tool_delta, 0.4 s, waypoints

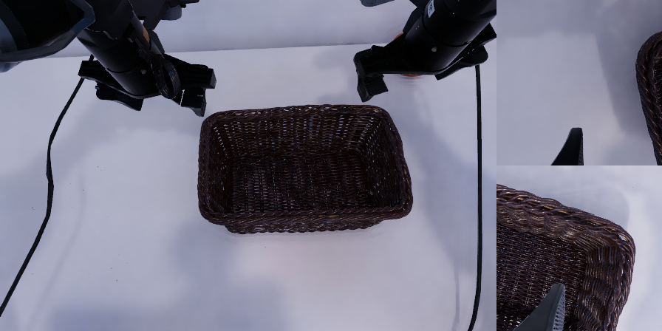R 185 417 369, -6 97 25, 95 -2 30, 100. L -120 426 348, 14 97 22, 98 -9 -20, 83. Camera 619, -3 86 51, 100 3 0

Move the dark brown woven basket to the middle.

R547553512497507510500 L483513508493502488490
